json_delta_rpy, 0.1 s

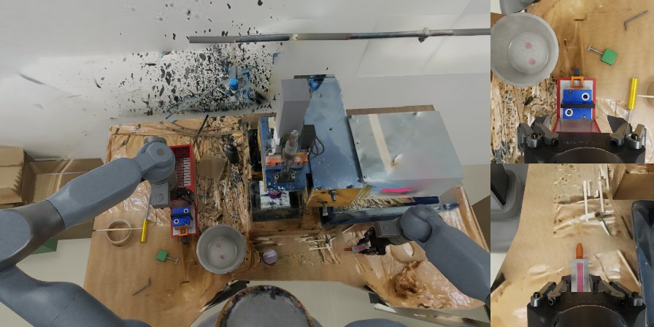R 309 -403 18, 0 28 -96, 100 0 0, 26. L 436 221 185, -2 0 -100, -6 100 0, 86. Camera 48 24 1187, 47 -3 -88, -5 -100 1

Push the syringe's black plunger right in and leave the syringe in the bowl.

{"right": {"position": {"x": -3.2, "y": -1.3, "z": 11.3}, "rotation": {"roll": -0.3, "pitch": 0.5, "yaw": 0.1}, "grip": 0.00}}
